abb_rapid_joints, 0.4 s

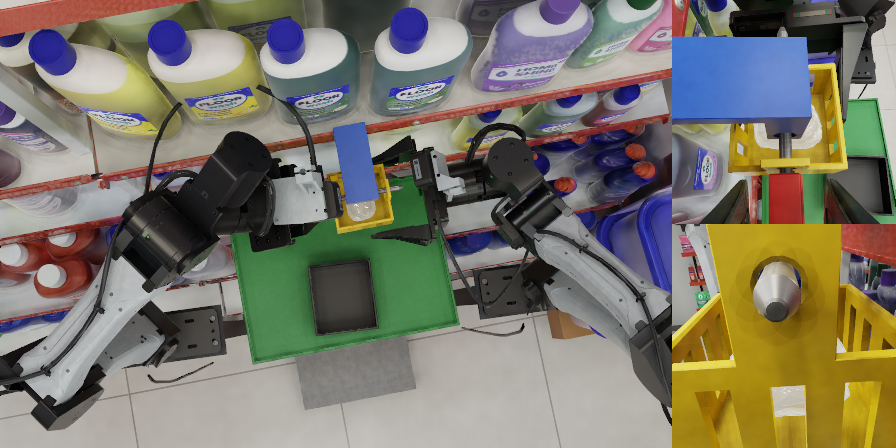R joints 32 54 22 29 -61 0, 143 -49 239, -5 100 -3, 100 5 -6, 94. L joints -51 73 91 -67 23 29, 140 29 324, 7 -71 -70, -100 -4 -5, 37. Camera -4 23 1370, 11 -1 -99, -13 -99 0
T_ROB_R: MoveAbsJ [31.7,54.2,21.8,28.9,-61.3,0.2], vmax, fine, tool0;
T_ROB_R: g_MoveTo 93.7;
T_ROB_L: MoveAbsJ [-51.5,73.2,90.8,-67.4,23.0,29.1], vmax, fine, tool0;
T_ROB_L: g_MoveTo 37.3;

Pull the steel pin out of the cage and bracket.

T_ROB_R: MoveAbsJ [32.2,53.9,23.6,29.3,-60.7,-0.1], vmax, fine, tool0;
T_ROB_R: g_MoveTo 33.5;
T_ROB_L: MoveAbsJ [-51.8,73.9,89.6,-67.8,22.2,28.2], vmax, fine, tool0;
T_ROB_L: g_MoveTo 0.0;
